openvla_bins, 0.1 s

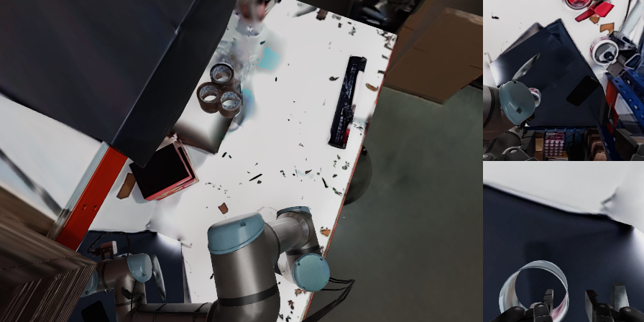R -413 385 957, 0 24 97, 97 -24 6, 40. L -294 527 540, -44 3 90, -40 89 -23, 87. Camera 1079, 0 -24 -97

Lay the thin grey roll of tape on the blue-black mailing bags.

128 127 123 128 128 128 116 128 128 128 128 128 128 254
